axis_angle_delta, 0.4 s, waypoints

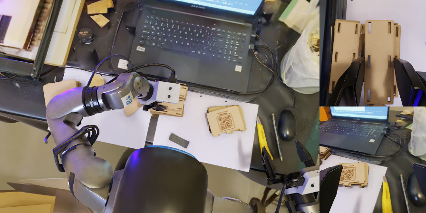R 165 -272 149, 88 39 -26, 39 -92 -6, 82. L 234 32 54, 2 -53 -85, -100 -6 2, 33. Camera 103 27 761, 16 3 -99, 21 -98 1

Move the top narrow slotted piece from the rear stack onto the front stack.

right position: 0.0 0.0 0.0
left position: -0.9 -0.2 -0.5; rotation: 0.02 0.32 -0.95 1.4; gripper: 1.9
